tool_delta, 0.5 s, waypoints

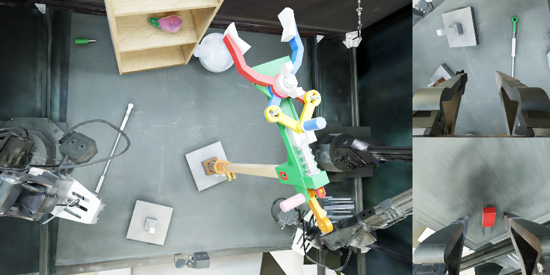R 542 834 -234, 19 98 -8, 56 -4 83, 42. L -90 627 -91, 38 91 -16, -83 41 38, 36. Camera 850, 25 96 7, 97 -26 0

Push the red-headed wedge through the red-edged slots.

R500504502499500500501 L500500500500500500501
